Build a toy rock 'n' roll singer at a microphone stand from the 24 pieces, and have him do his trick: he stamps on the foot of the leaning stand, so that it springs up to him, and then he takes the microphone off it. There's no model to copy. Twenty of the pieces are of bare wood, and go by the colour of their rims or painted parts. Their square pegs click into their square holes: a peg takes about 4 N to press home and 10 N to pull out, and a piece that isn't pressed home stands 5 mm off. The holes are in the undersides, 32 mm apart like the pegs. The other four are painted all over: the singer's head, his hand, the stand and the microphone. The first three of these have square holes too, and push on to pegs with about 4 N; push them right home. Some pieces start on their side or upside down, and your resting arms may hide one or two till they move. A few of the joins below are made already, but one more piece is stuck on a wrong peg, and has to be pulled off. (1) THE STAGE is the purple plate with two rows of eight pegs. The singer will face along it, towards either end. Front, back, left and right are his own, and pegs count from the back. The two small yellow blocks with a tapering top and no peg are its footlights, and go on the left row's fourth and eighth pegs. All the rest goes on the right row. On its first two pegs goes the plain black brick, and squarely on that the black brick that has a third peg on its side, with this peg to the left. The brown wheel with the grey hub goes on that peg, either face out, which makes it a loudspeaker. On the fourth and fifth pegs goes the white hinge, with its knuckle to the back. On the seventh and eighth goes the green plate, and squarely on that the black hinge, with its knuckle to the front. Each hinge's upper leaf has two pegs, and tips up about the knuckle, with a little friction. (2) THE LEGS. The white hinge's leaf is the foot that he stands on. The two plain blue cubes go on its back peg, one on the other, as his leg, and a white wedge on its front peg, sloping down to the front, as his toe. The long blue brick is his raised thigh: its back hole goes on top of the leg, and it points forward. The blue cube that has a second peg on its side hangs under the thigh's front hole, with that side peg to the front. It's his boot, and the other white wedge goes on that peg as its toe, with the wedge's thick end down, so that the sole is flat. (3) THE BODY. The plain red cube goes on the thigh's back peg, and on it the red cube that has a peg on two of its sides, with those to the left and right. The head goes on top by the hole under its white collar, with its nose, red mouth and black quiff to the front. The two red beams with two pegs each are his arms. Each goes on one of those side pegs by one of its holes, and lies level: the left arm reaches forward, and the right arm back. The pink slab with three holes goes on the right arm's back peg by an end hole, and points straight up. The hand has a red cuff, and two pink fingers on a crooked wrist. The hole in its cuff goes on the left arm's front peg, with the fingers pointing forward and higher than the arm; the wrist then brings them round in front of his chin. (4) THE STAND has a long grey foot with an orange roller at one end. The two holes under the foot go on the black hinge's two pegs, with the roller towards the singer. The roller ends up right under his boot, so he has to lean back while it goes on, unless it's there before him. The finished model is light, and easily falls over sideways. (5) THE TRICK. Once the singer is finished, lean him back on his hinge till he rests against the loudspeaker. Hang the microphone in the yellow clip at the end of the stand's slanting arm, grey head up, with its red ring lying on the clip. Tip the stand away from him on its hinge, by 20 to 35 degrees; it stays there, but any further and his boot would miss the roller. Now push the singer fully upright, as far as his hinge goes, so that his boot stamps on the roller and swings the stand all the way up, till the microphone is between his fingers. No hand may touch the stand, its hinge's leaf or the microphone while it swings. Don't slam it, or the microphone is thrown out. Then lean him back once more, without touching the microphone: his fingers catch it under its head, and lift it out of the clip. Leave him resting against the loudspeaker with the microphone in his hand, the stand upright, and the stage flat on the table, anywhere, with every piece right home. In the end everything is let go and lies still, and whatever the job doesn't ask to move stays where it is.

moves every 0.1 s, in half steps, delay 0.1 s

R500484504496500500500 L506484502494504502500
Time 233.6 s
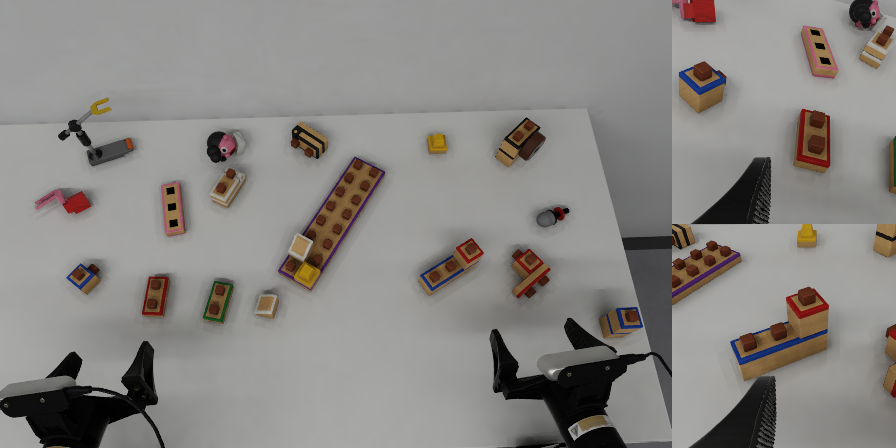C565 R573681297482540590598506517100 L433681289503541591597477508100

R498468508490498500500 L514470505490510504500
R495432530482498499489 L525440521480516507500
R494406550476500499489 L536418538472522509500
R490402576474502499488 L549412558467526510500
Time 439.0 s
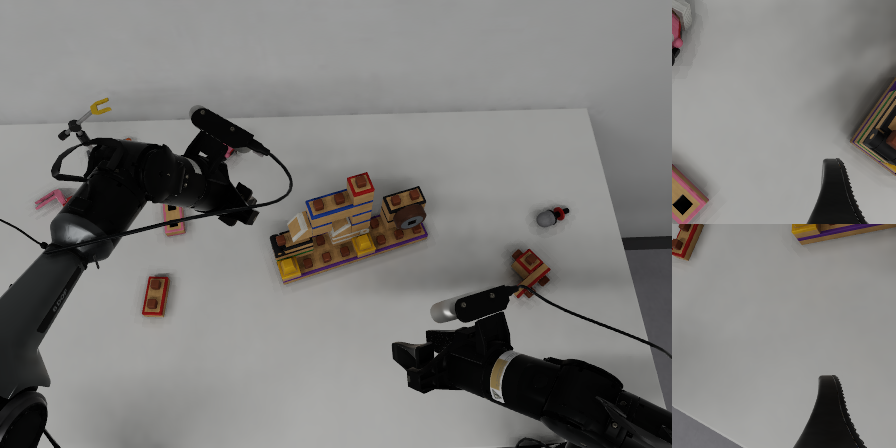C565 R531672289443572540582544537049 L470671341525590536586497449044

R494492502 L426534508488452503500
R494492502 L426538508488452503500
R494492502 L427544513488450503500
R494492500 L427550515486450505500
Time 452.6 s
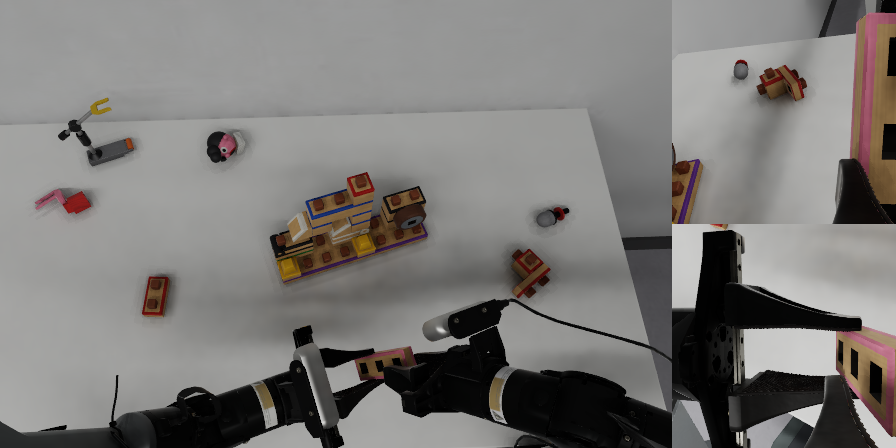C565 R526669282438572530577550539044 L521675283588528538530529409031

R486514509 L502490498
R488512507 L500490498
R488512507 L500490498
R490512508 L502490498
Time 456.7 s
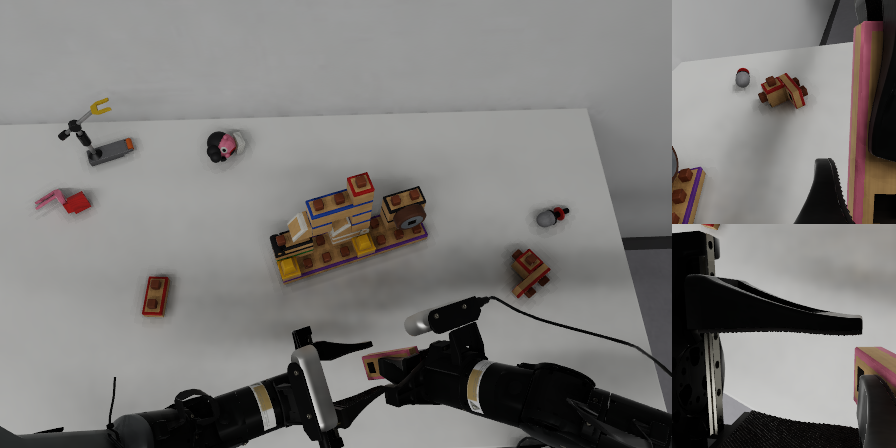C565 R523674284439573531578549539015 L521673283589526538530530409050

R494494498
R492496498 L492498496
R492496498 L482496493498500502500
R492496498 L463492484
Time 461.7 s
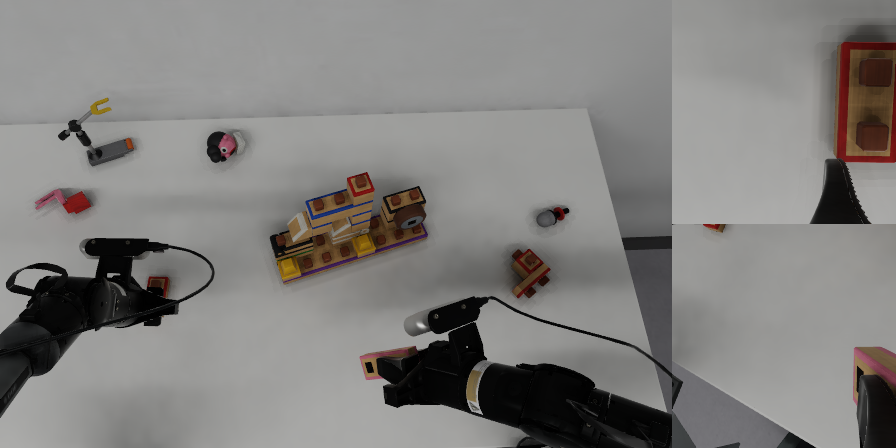C565 R523673284438572531577550539015 L434702311500596527600501497042

hold
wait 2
L500522500496500500500
L500538500494498500500
L500544502
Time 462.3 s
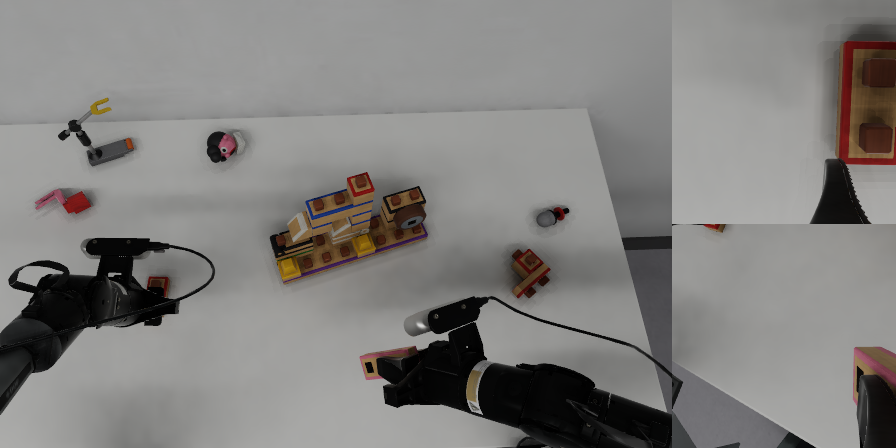C565 R523673284438572531577550539015 L434705311500597524600501497042

L502540504498500500500
L502536504
L502530502
L502524502
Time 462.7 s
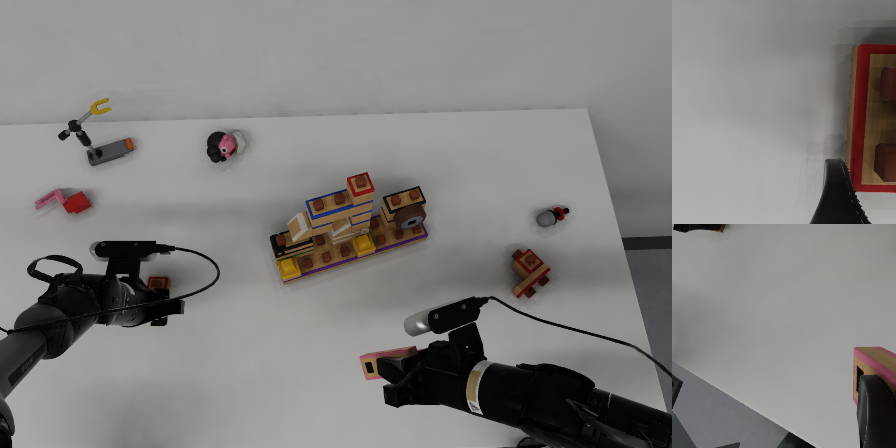C565 R523673284438572531577550539015 L434711312499597523600501498042

L500522500
L502520500
L500514498
L500508496
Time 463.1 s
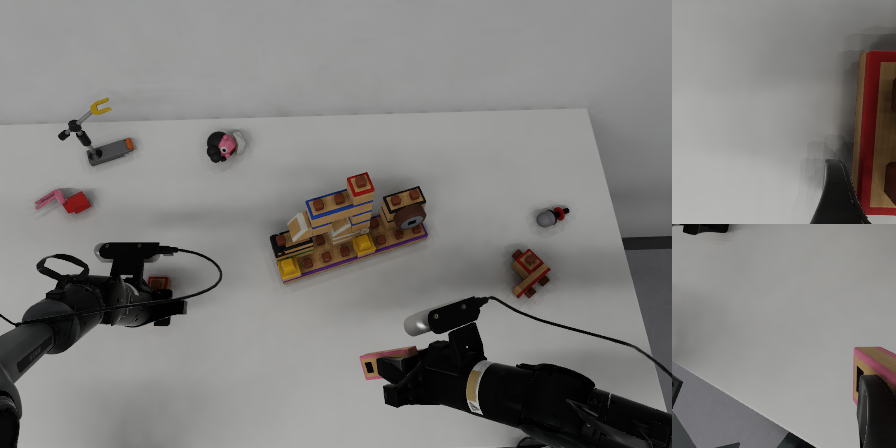C565 R523673284438572531577550539015 L434713313500597523600501498042

L500500498
L500494502504502500500
L500496500
hold
L500496500
hold
L500496500
L500496500
L500496500
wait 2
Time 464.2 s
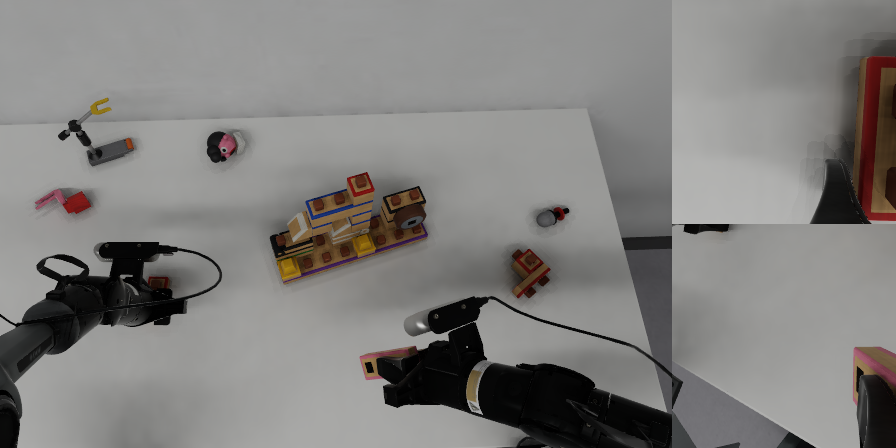C565 R523673284438572531577550539015 L434713313500597525600501498042

hold
hold
hold
hold
L500500500500500500478
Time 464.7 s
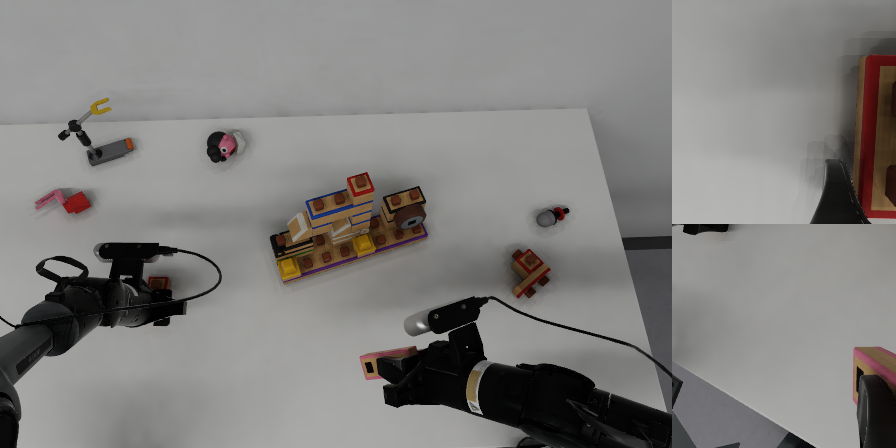C565 R523673284438572531577550539015 L434713313500597525600501497042

L500500500500500500478
L500500500500500500489
L502500500500500500490
L502500500500500500490
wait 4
R504506498504494494490 L500488498
R508510494511488486490 L498478498498502502490
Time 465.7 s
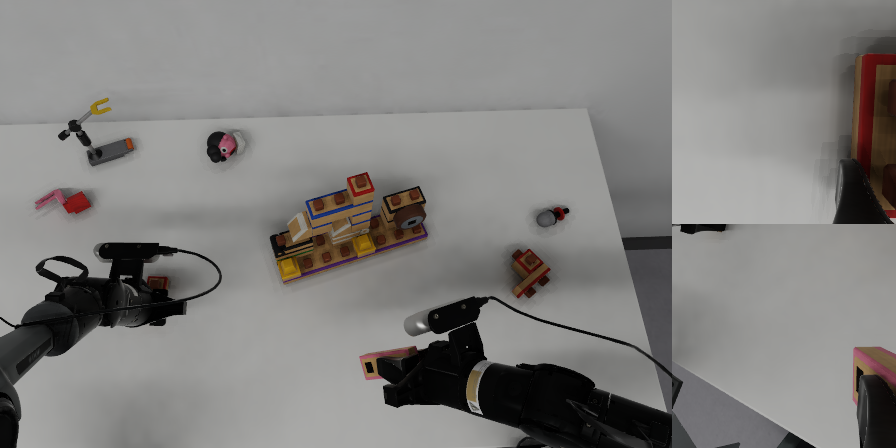C565 R523673284438572531577550539015 L434713313500597526600501497031

R518506497521480481490 L504456496496504500490
R526502499529476477490 L510440496496506498490
R530498503531476475490 L538440502498516494490
R532494506531476477490 L564450505501526488490
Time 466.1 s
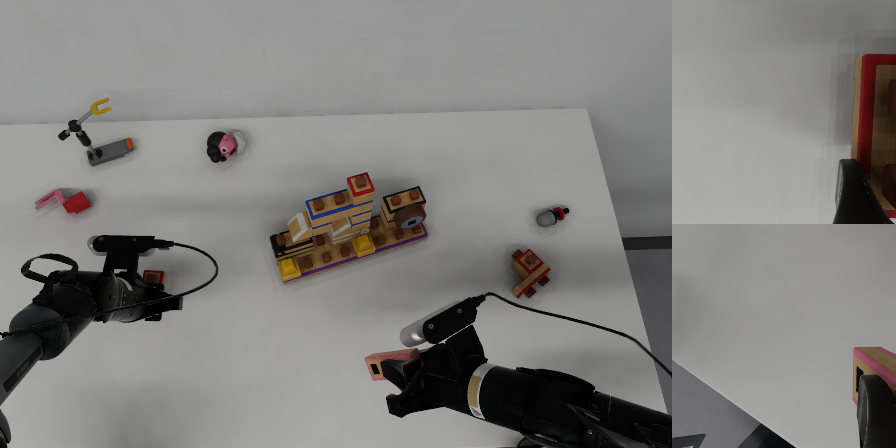C565 R525674284442574533576536554015 L436705313501597526600501494031

R528496507525482481490 L564464507501526488490
R528488509529480481490 L572476501499530484490
R527478511533478482490 L580484496497534484490
R522482509525484485490 L564488495497528486490
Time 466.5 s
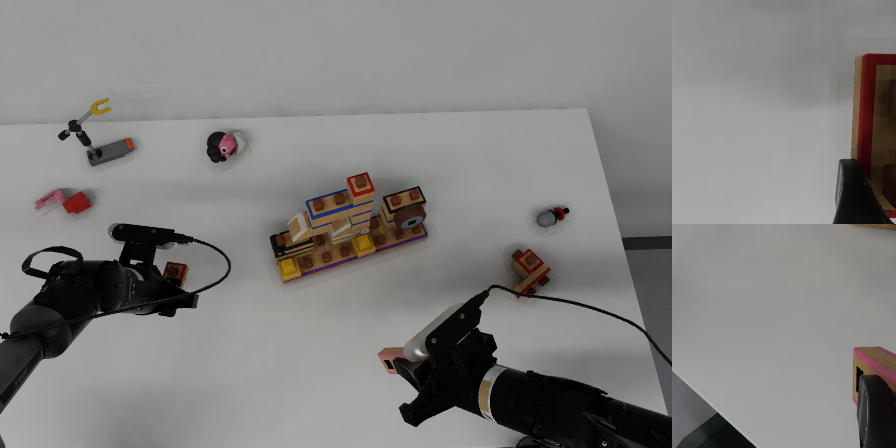C565 R529672285445574538572519567015 L447700314513596526597493478031

R526484509525484483490 L568490491497528486490
R530488509527482479490 L577492486497532484490
R526490507523486483490 L563494487497526488490
R524490507523484479490 L567496483495528486490
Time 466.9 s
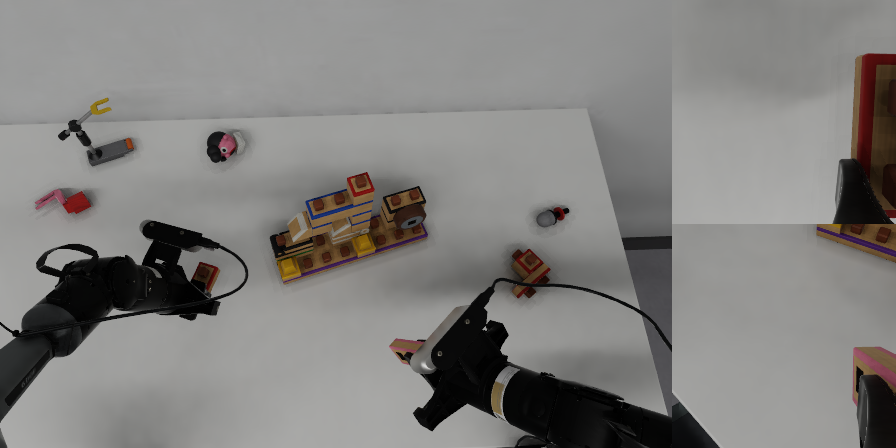C565 R532669286447573543566504575015 L458698313524594524592486462031

R524488509527482477490 L575496478493532484490
R520492507521486481490 L561498481495528486490
R518494507521484477490 L565498477495530484490
R516494507523482473490 L573500472493532482490
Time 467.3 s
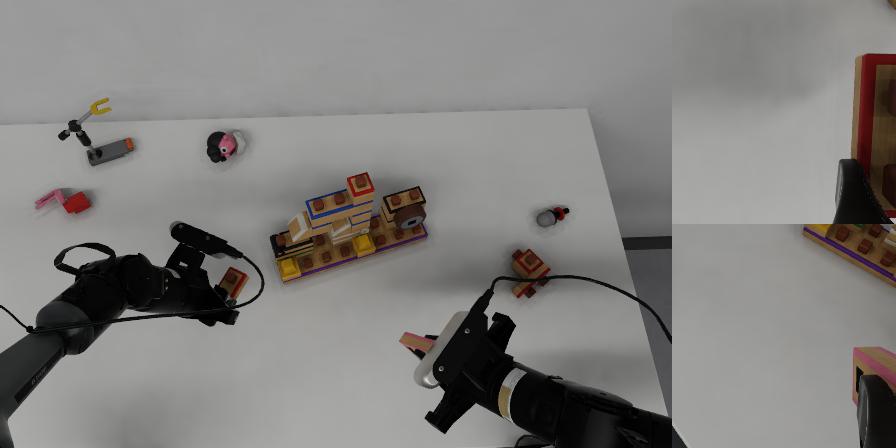C565 R534668287450573547559488580015 L467698311533592519584480450031

R514496507519486479490 L561500475493526486490
R510496506519484477490 L566500469493528484490
R506496506519482473490 L574500464493532482490
R504498504517486477490 L562500469495528484490
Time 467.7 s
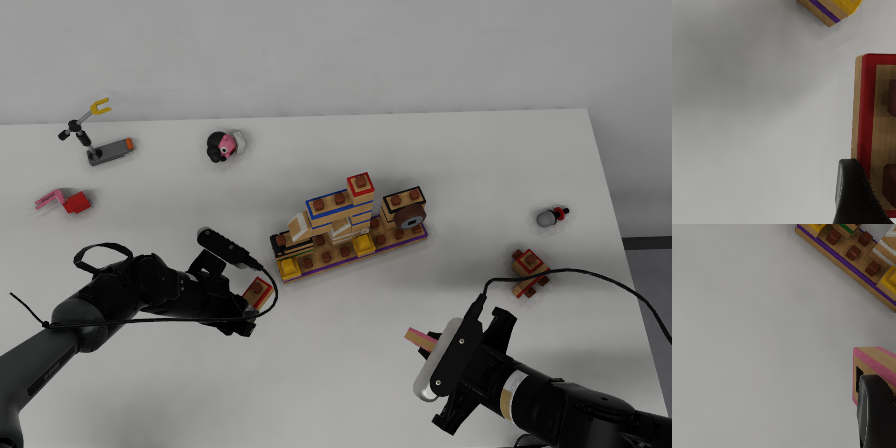C565 R535666288453573550548473583015 L477698307543589512574473438031

R500502504517484475490 L564498463493528482490
R494504504519482471490 L570500457493532480490
R496502504515486475490 L560500461493528484490
R492502504517484475490 L564500457493528482490
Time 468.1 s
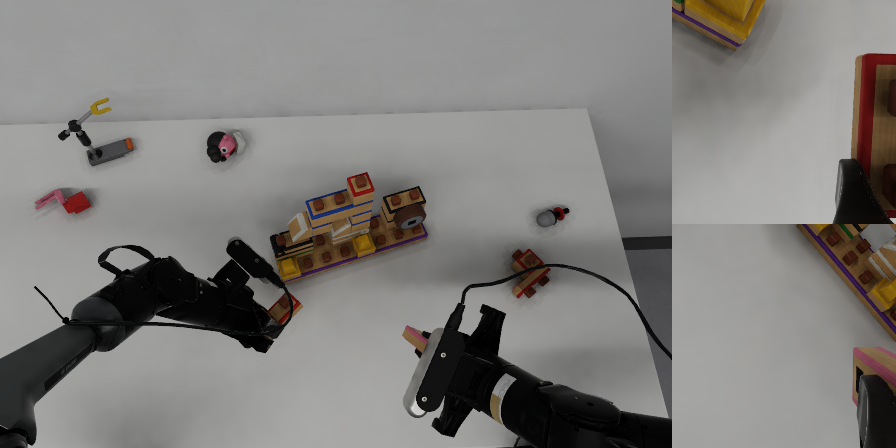C565 R533666288457573553536460584015 L487698302552585503561466428031

R490502504519482471490 L570500451493530478490
R492504504515484475490 L560498457495526480490
R490502502517484475490 L562496453495528478490
R486502499521482473490 L569496445495532476490
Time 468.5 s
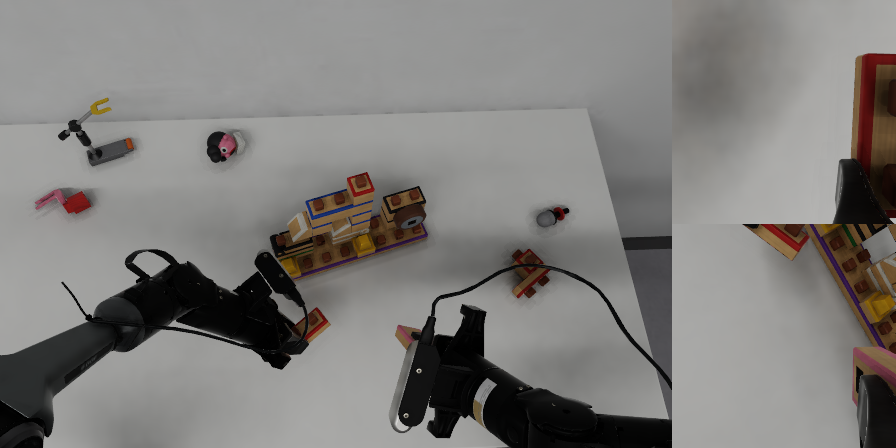C565 R530666287461574555522450584015 L496698297560580496547461421031

R490502502517486477490 L558498451493526480490
R488502501519484475490 L562492451495526476490
R482500497523480471490 L569486449499528472490
R488500497519486475490 L556486459499524478490
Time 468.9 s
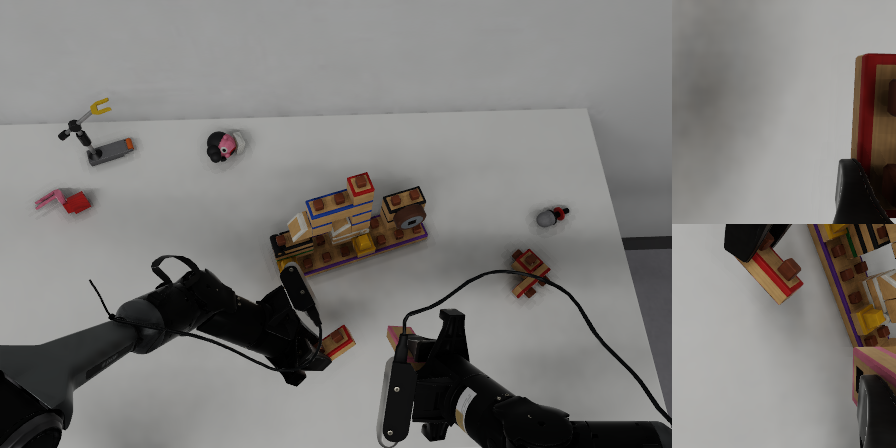C565 R526666286463573558506439579015 L506697290568573488531457415031

R484502497521484475490 L533488472497516486490
R478504495525482471490 L517492483494508492490
R468510494530478469490 L511494488494504494490
R464516498534476470490 L510494490496504494490
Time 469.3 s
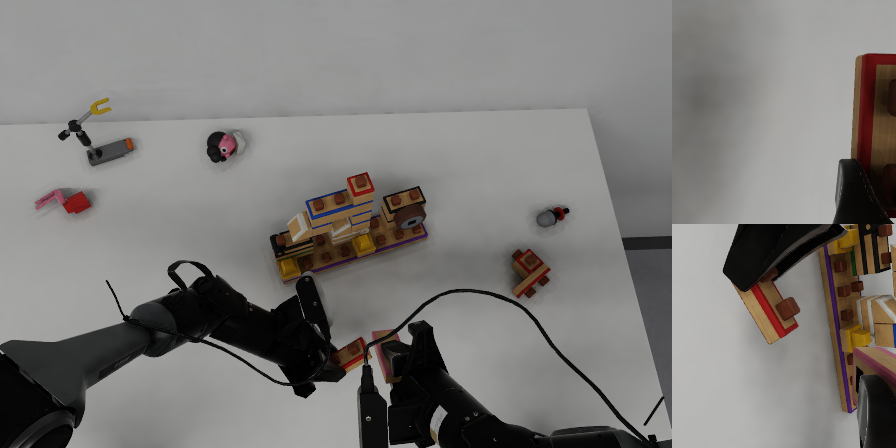C565 R521667284466570562487431571015 L510697288570570485525457413031

R462524504535474472490 L509494488496504496490
R462530508535474476490 L509496488494504496490
R478524509525482483490 L509496488494504496490
R484528509521482485490 L507496488494504496490
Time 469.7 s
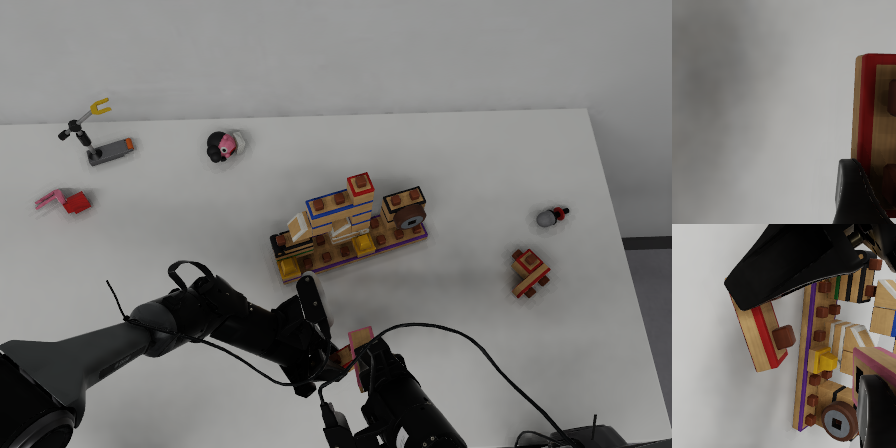C565 R513671284465563569468423554015 L510697288570569485524457413031

R487530511519482485490 L507496488494504496490
R489532514519482485490 L507496488494504496490
R495524512512490491490 L509496488494504498490
R501522512510492490490 L507496488494504498490
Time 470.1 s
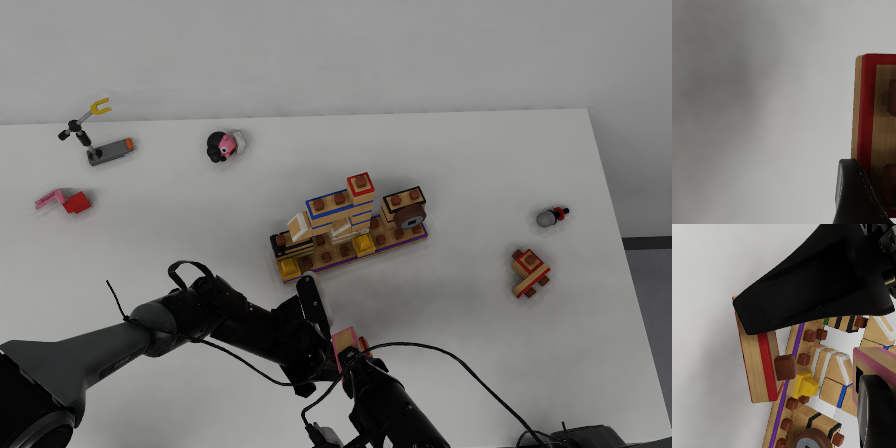C565 R510675284460560569457421543015 L510697287571569485524456413031

R505522512510494490490 L506496490494504498490
R507524512510494490490 L506498492
R507524512510494490490 L506498494
R507524512508494490490 L506496494
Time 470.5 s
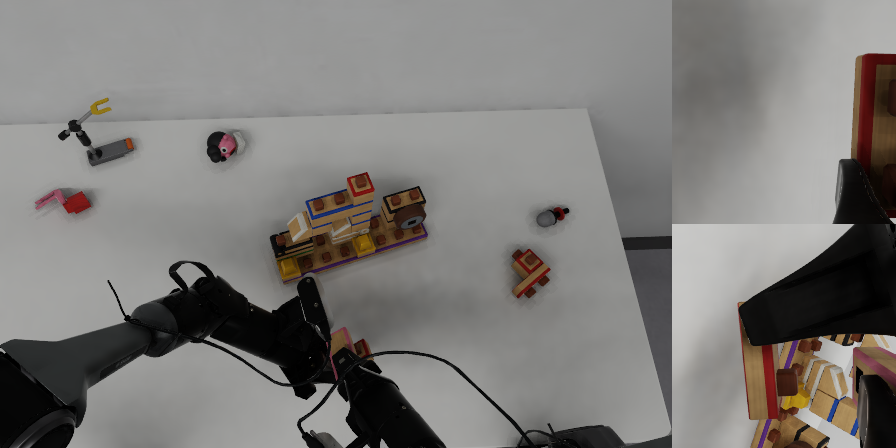C565 R508678285458558570452421537015 L510697287571569484523456413031

R507524512508494490490 L506496496
R509518512508496492490 L506496496
R511512513506500496490 L506496496
R514508511 L506496496
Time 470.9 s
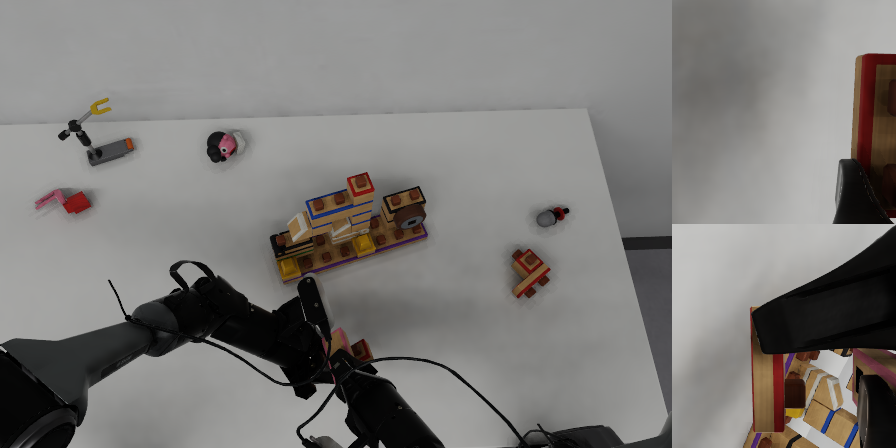C565 R508680285456557569448421532015 L510697287571569484523456413031

R514508511 L506494496
R515508511 L504496496
R515508511502504496490 L502498496
R514508511502504496490
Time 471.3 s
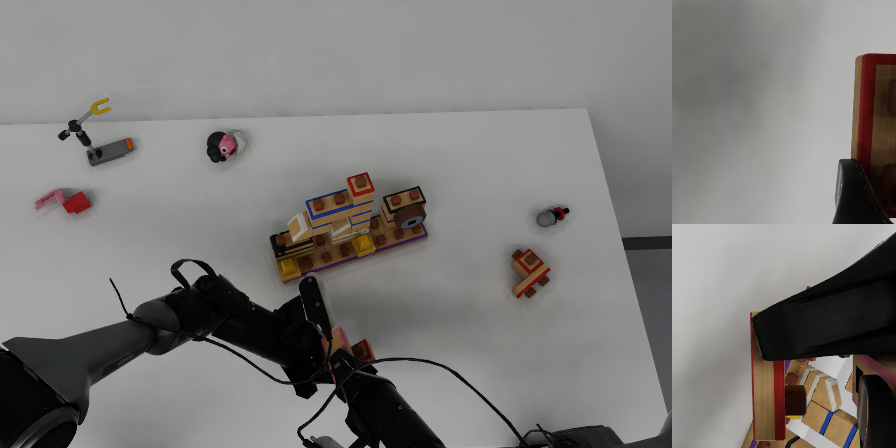C565 R508680285455557569448421532015 L511696287571568482522455414031

R514506511502504496490
R514506511502504496490
R514506511502504496490
R514506511504504496490
R514506511504504496490
R515506511502504496490
R515506511502504496490
R514506511504504496490
R514506511504504496490
R515504511502504496490
R515506511502504496490
R514506511502504496490
R514504509502504496490
R514504509502504496490
R514506509502504496490
R514504509502504496490
R514504509502504496490
R520510509506506498490
R526512507508508498490
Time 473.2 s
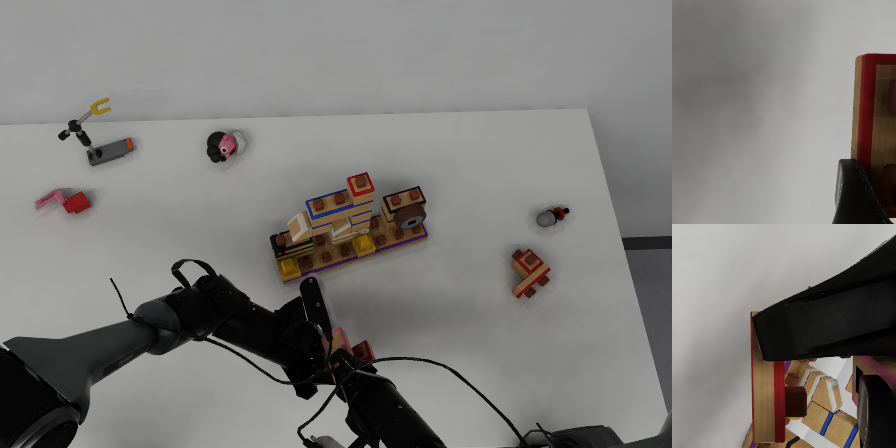C565 R508680285455557569448421532015 L511696286571568482522454414031

R530514507510510498490
R528510509510508498490
R522512507506508498490
R518512503504506498490
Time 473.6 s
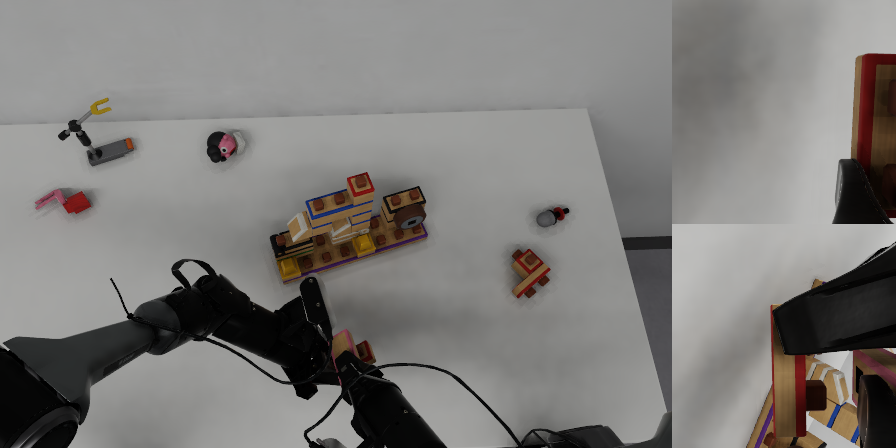C565 R510682285457555571449420531015 L511696286571568482522454414031

R518512503502506498490
R518508507502506498490
R518506509504506496490
R516506509504504496490
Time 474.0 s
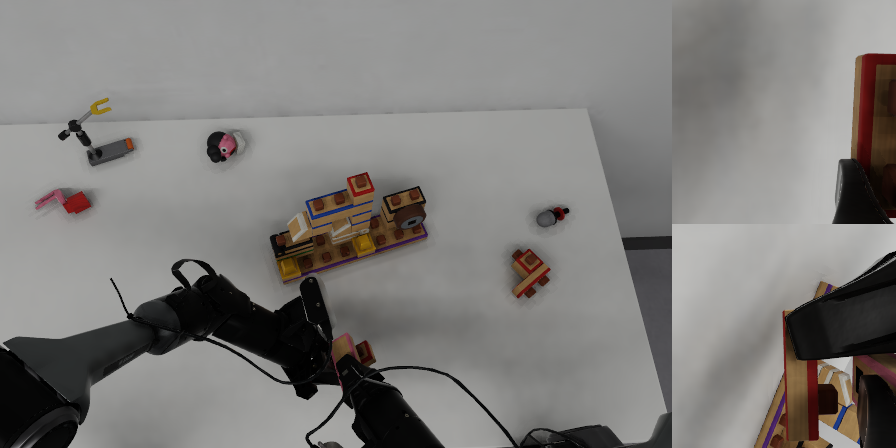C565 R510683284456556571449420532015 L511696286571568482522454414031

R515504511504504496490
R517504511504506496490
R515504511504506496490
R515504511504506498490
R515504511504506498490
R515504511504506498490
R515504511504504496490
R515504511504504496490
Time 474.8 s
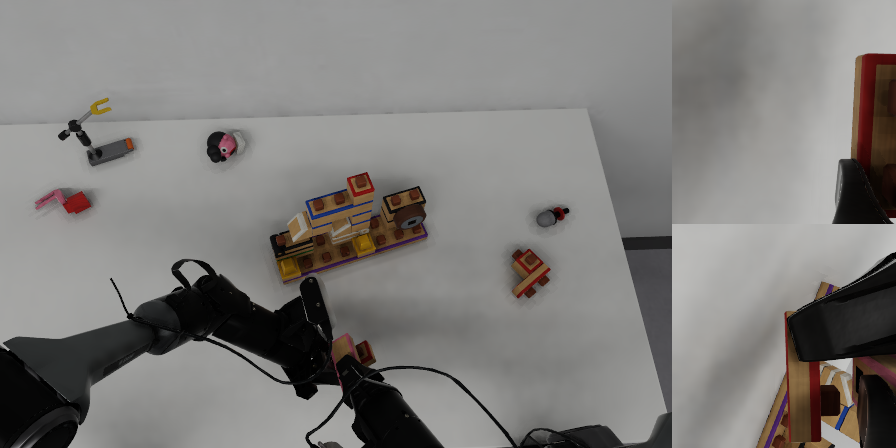C565 R510683284457556571450420533015 L511696286571568482522454414031

R515504511506504496490
R516502509506504496490
R515502511504504496490
R515502511504504496490
R515502511504504496490
R515502511504504496490
R515502511504504496490
R514502509504504496490
R512500509504504498490
R514500509504504498490
R514500509504504498490
R514500509504504498490
R512500511504504498490
R512498511504504498490
